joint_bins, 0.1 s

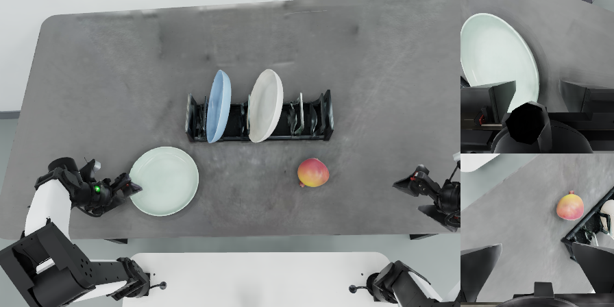R joints -37 68 63 -88 -33 -5, 182 -323 174, 28 47 -84, 44 71 54, 87. L joints 31 85 45 -52 29 8, 225 343 28, 21 -44 -88, -36 80 -48, 64. Camera -1 0 916, 36 8 -93, 2 -100 -7

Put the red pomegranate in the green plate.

129 128 128 128 130 127 255 126 122 134 117 127 129 255
